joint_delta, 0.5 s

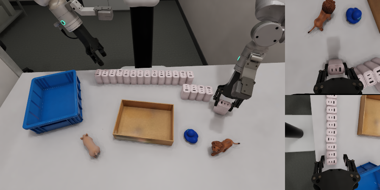R joints 83 62 -108 -106 32 25 42, 370 -159 132, 8 43 -90, 100 1 9, 57. L joints -68 45 92 -63 -74 47 -11, 544 300 45, 30 -15 -94, -46 -89 0, 43. Camera 848 7 510, -61 -1 -79, 0 100 -2

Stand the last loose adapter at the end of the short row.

R500500500500500500500501 L388563563422646493296488
